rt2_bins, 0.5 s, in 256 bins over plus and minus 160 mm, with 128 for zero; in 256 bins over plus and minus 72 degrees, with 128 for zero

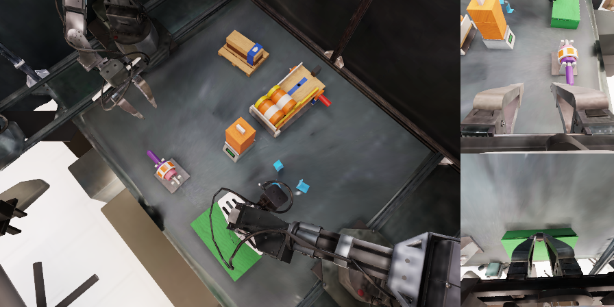R -150 -182 51, -1 1 -100, -8 -100 -1, 12. L -136 194 146, 7 -74 -67, -100 -9 -1, 36. Camera -187 -190 793, 19 22 -96, 74 -67 -1

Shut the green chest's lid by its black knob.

0 128 129 128 128 128 128 255 128 128 128 128 128 128 122
